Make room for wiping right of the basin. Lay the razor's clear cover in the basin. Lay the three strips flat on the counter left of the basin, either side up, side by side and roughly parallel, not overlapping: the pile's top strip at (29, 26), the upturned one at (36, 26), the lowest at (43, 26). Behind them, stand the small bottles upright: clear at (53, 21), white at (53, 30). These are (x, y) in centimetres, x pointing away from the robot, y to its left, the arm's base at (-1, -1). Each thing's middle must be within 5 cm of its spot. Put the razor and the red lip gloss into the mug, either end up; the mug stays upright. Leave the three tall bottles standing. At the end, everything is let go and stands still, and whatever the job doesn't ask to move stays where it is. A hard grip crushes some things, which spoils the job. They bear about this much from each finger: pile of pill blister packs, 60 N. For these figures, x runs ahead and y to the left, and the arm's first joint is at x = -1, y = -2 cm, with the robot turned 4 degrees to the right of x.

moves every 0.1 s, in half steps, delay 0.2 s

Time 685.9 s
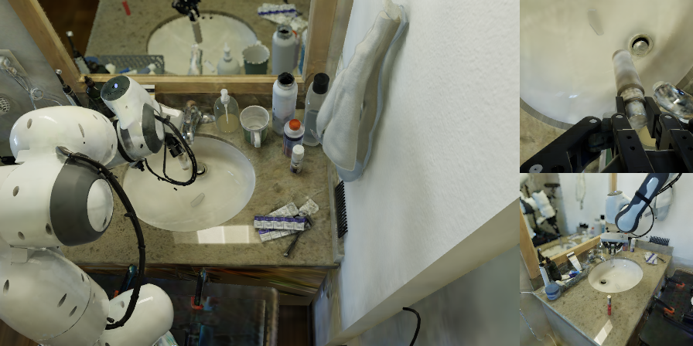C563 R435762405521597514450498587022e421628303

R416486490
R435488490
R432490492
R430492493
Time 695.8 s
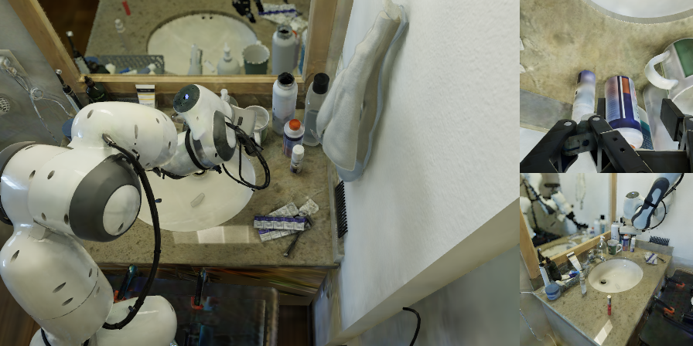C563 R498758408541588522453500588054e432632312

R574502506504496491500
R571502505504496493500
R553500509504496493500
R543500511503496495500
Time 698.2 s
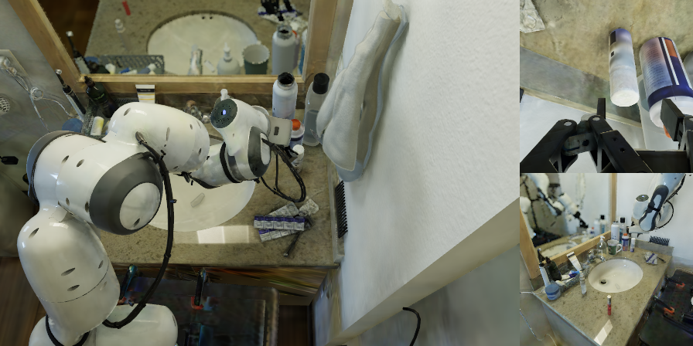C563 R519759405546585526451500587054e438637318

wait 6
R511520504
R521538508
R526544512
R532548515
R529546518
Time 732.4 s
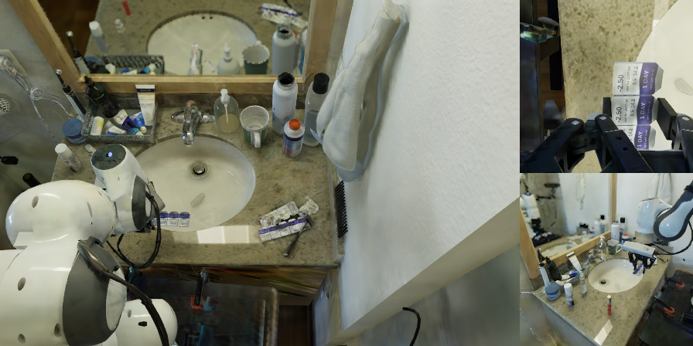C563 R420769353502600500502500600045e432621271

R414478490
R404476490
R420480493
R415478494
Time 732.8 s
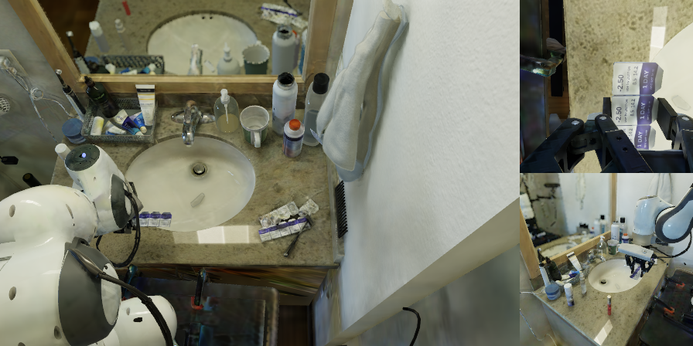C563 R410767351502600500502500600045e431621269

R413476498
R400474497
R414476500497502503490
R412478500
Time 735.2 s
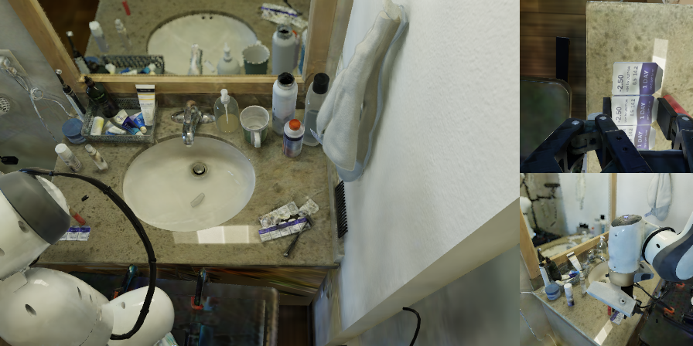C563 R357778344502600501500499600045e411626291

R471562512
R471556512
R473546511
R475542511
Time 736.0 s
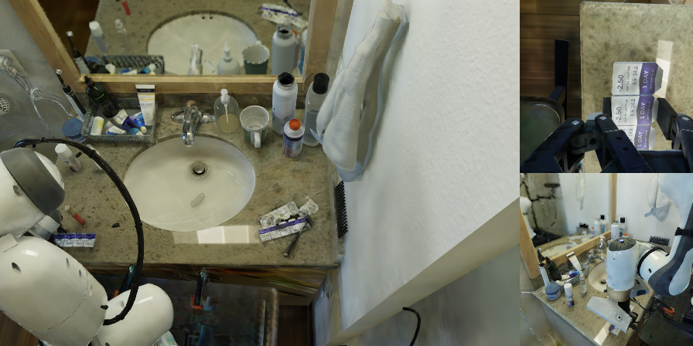C563 R355790345502600500500500600045e404632303

R479534510
R479528510
R479522510e472518515
R480518508e477514512
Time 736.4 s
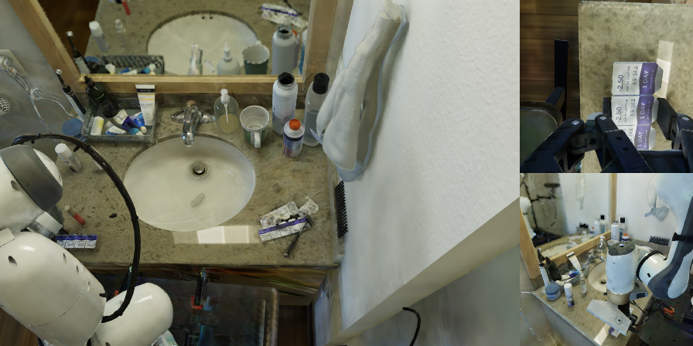C563 R355794345502600500500500600045e402633305

R478514508
R478512506
R480512506
R484512507
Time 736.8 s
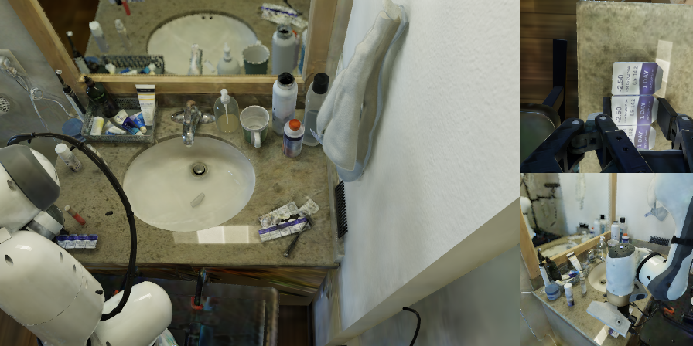C563 R355794345502600500500500600045e401634305

R491510504
R495506503
hold
hold
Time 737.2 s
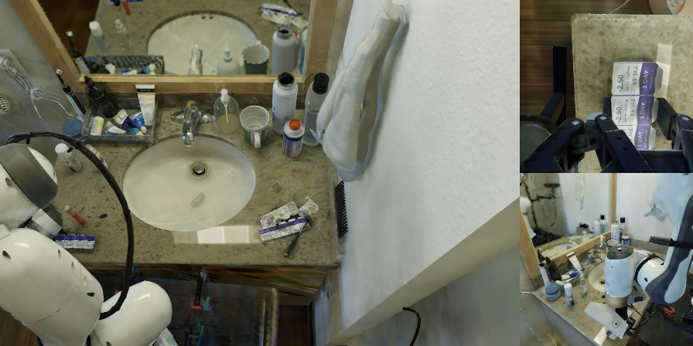C563 R353796346500600500502500600045e400635306

hold
hold
hold
hold
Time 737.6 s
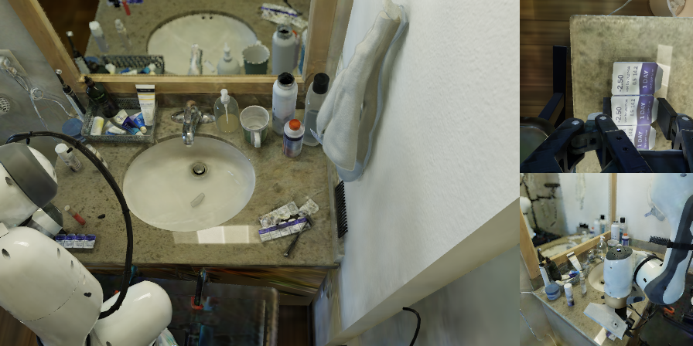C563 R353796346500600500501500600045e399636307

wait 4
R502496498500500500514
R502494498500500500513
R502494498500500500513
R502494498500498500507
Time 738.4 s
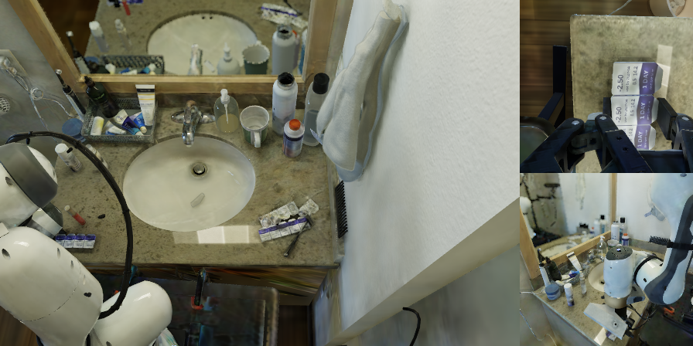C563 R353796346500600500501500600054e399636307

R502464498
R503436497
R511394494498494498500
R520358492497488495500
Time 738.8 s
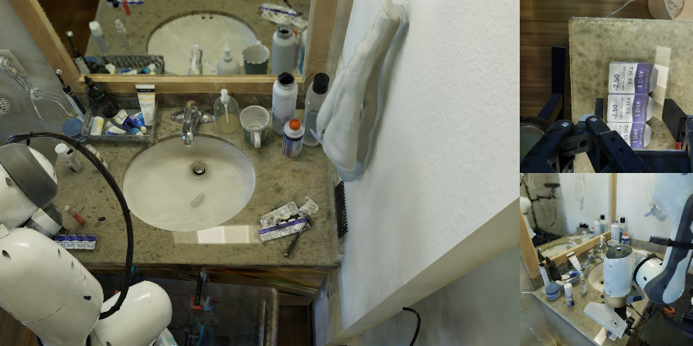C563 R352793347499600500500500600057e402633304

R532336493497482495500
R539326490497478495500
R576352488497474495495
R609380486497470495495
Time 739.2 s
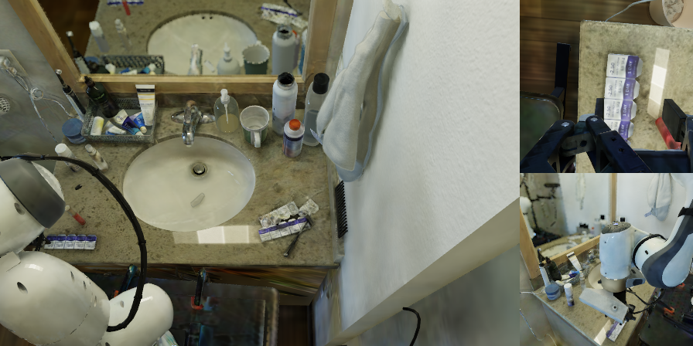C563 R352773347500600498493502600057e411626291

R625432488497474495495
R629472491497480495500
R621500489497484497500
R592510491497488497500
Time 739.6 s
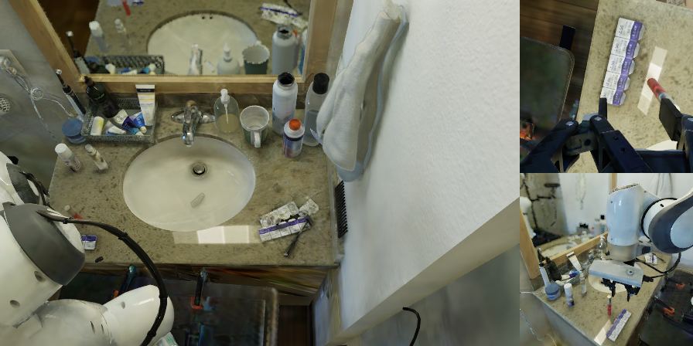C563 R366758347502600497479503598052e422622275

R588512492497488497500
R589510496498488498500
R598510500498488498500
R583508503501490496500
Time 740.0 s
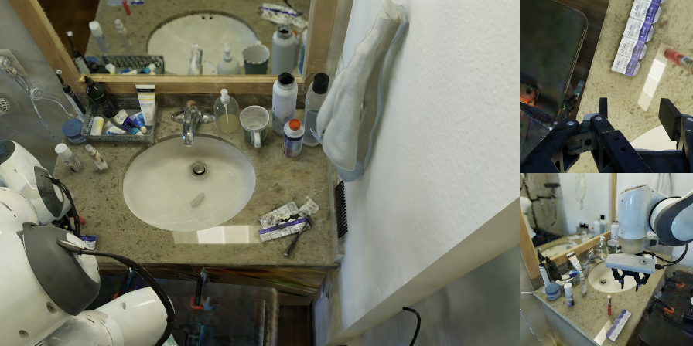C563 R379760345502600495472506596051e427621269

R589508505503488497500
R593508505503486495500
R603510506503484495500
R589508507503488497500
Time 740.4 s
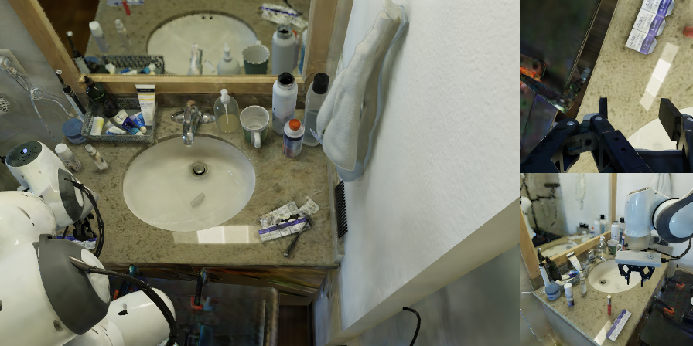C563 R391761344502600493467508594051e430621266

R591508507503488497495
R594508508503486497495
R605510508503486495500
R589510507503488495500
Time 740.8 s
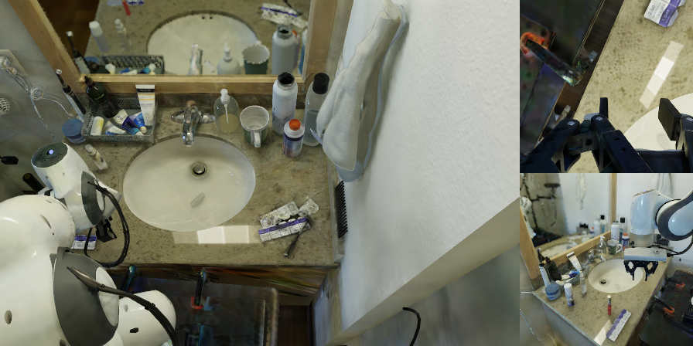C563 R403763344503600492461509592046e432622264

R591510507503488495500
R593510505503486495500
R603512506503484495500
R589510505503488497500
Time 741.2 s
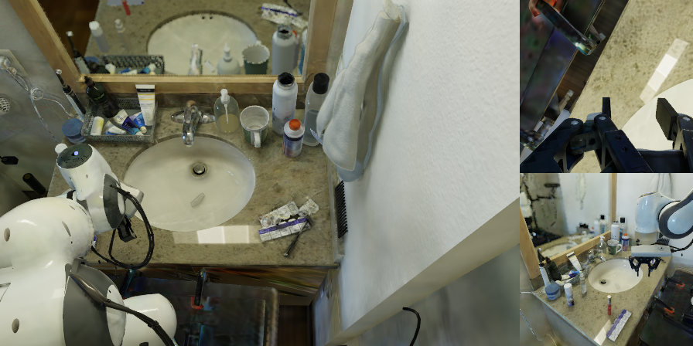C563 R417765344505600492455509589046e434622263

R591510505501488496500
R595510506501486496500
R605512506501484494500
R589512505501488494500
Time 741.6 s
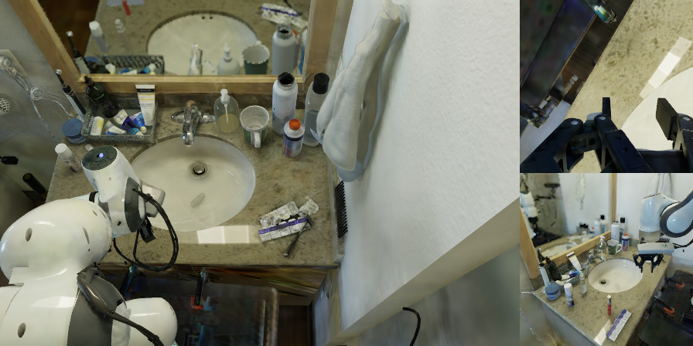C563 R427766344505600491450510586046e435622262

R591514503501488494500
R595516504499486494500
R607520504499486494500
R595518504499488494500
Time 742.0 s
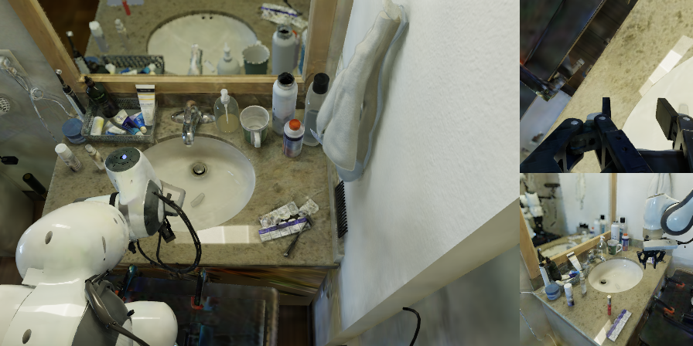C563 R438767344505600492445509583046e436622262

R599520505497488493494
R605520508497486493494
R614520510496484491495
R602518509496488491500
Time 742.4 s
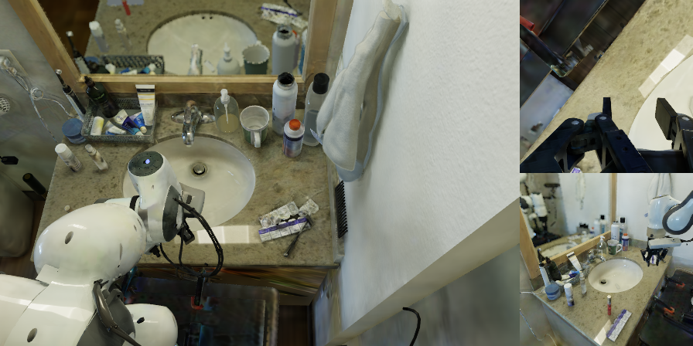C563 R450769343505600493440509579040e437622264

R606520510496488491500
R611520509496486491500
R621522507496484491500
R607520506496488491500
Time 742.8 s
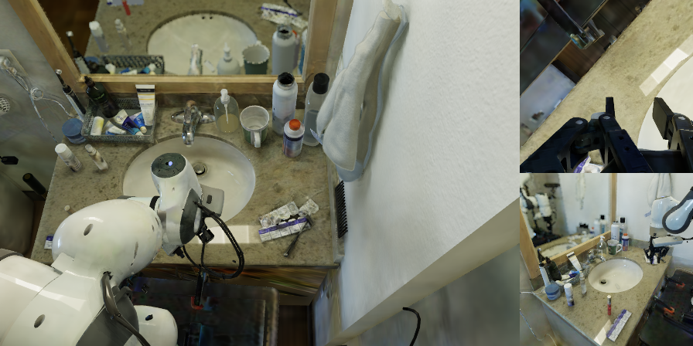C563 R461770343506600493435509576040e438622268

R609520505494486491500
R613520506494486491500
R623522506494484491500
R607520504494488491500
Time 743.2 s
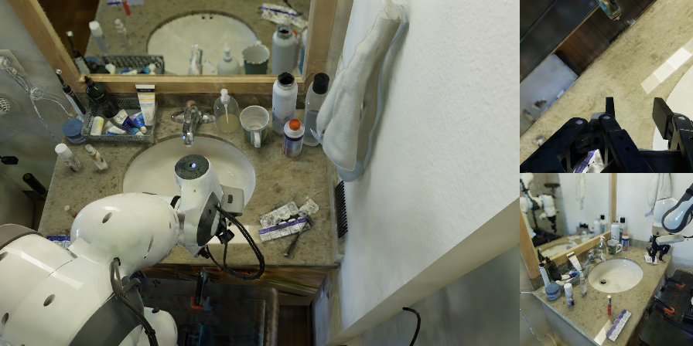C563 R473772343507599493431510571040e440622273

R610522503494488491500
R610522503493486492500
R620524503493486492500
R606522502495488493500
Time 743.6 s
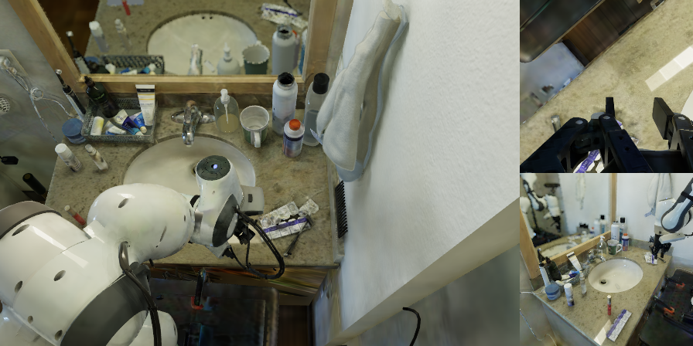C563 R486774343509599492426512566040e441623280

R608522502493488492494
R606522502493488492494
R604520502493488492495
R598520500493490492500
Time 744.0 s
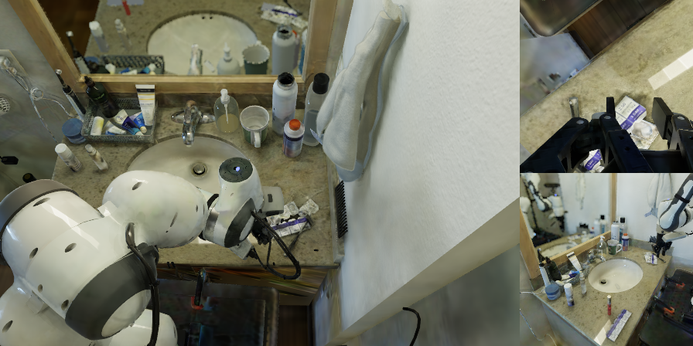C563 R497775343510599493422513562034e443624288

R580518501493492492500
R569518502495492495500
R558516506495494495500
R554516505495494495500
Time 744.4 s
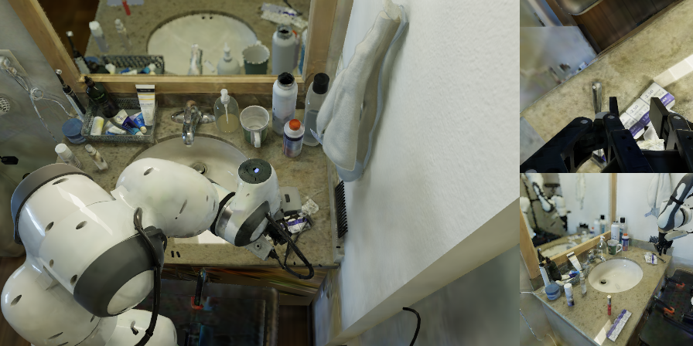C563 R507776342512599492420514558034e444626293

R550514505495494495500
R546514504497496495500
R544514503497496495500
R544514503497496495500
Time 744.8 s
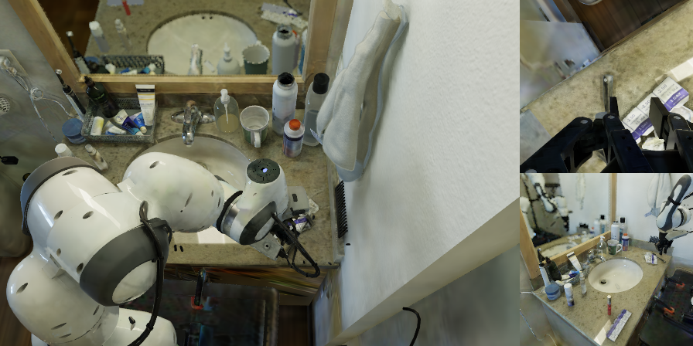C563 R511777343512599491419515556034e445627296

R542514505497496495500
R536512506497498495500
R530512504
R525512505
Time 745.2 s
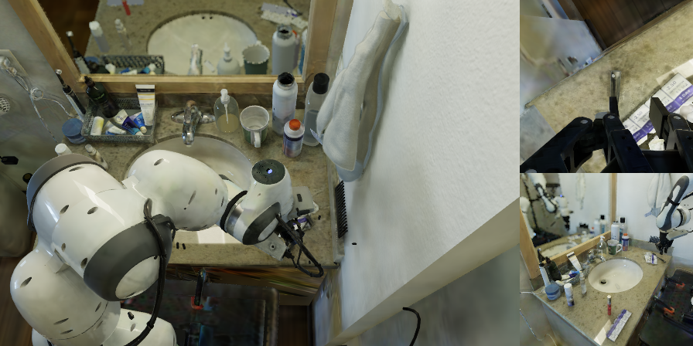C563 R514777342513599491418515555034e446628298

R523510505
R523510505
R522510503
R516508501
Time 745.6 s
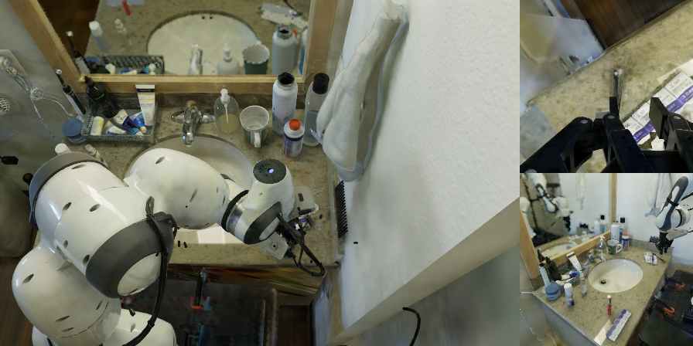C563 R515778343514599491418516555034e447628299

R508504500
hold
hold
R498496502
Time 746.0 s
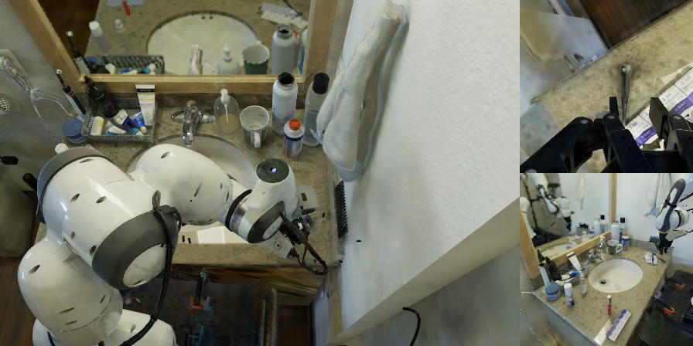C563 R517779343515598490418518555034e447630301

R498496500
R498496500
R496496499
R496496499
R496496499
R496496499
R496496499
R501522496
R503542495
R504552493
R504562489
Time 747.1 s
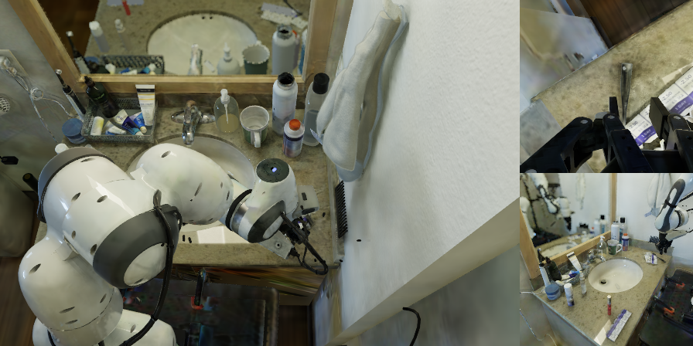C563 R518780344515598491418517555034e448630303

R506562489
R506558491
R508550491
R509542494
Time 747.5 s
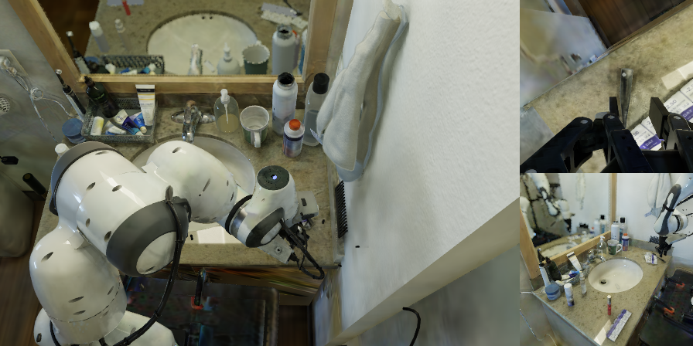C563 R518787342514599491418517555034e451633307

R511536498
R510532500
R510532500
R510534500
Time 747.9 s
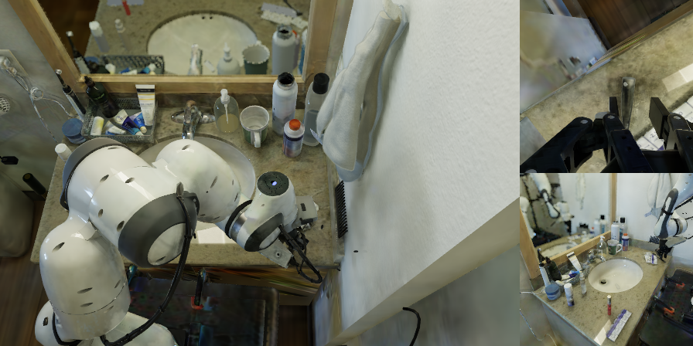C563 R518790341514599491418517555034e452635309

R511532498
R510526500
R508522500
R508518502
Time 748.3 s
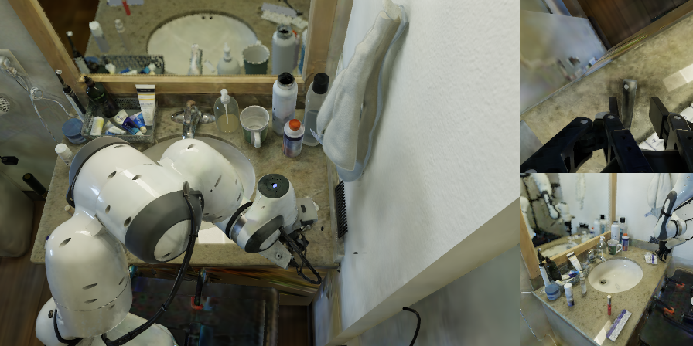C563 R518793341514599491418517555034e454636311

R506516501
R506516501
R506514499
R504512499
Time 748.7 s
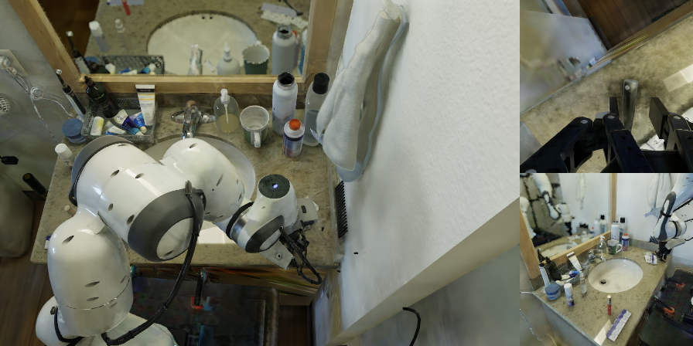C563 R519794341514599491418517555034e454637312

R504506499
hold
hold
R498496502
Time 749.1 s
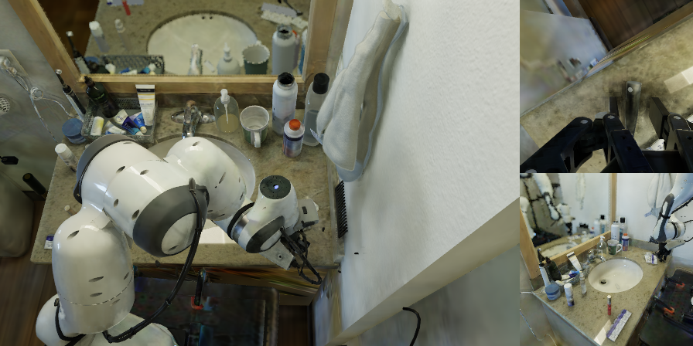C563 R519795341515598490418518555034e455638314

R498496500
R498496500
R498496500
R498496500
R498496500
R498496500
R498496500
R498496500500500500466
R498496500500500500466
R498496500500500500468
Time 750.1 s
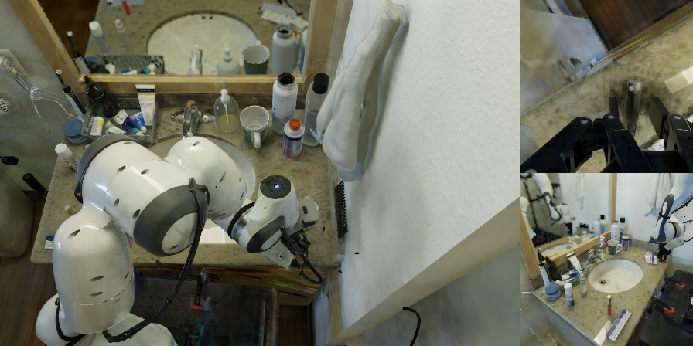C563 R519795341515598490418518555032e455639314

R498496500500500500479
R496498499500500500488
R496498499500500500488
R497498497500500502488
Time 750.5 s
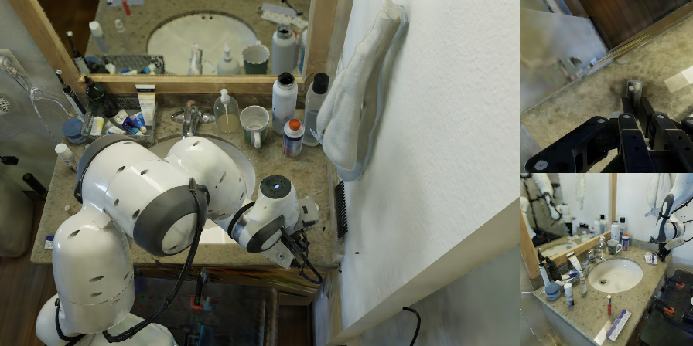C563 R520795342515598490418518555012e455638313

R497500497
R497500497
R497500497
R497500497
R497480497
R497460497
R498442498
R498428498
R497444497
R493464496
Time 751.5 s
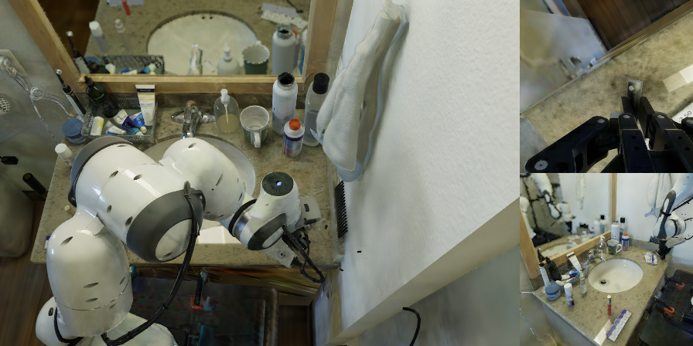C563 R520789342514599490418517555012e453635310

R493486496
R495498495
R499502496
hold
